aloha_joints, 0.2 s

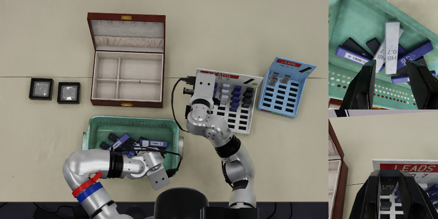R joints -70 -19 22 10 79 49 -73, 432 -65 192, 88 -11 -46, -12 -99 1, 19. L joints -92 56 -93 -39 13 32 -78, 223 94 74, 15 12 -98, -48 88 3, 34. Camera 1 35 1367, 28 1 -96, 3 -100 0
[-1.611, 0.982, -1.630, -0.680, 0.226, 0.559, -1.355, 0.43, -1.217, -0.333, 0.392, 0.173, 1.376, 0.857, -1.282, 0.24]

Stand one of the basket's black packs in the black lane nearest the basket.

[-1.608, 0.979, -1.647, -0.681, 0.219, 0.559, -1.350, 0.42, -1.217, -0.333, 0.392, 0.173, 1.376, 0.857, -1.282, 0.08]
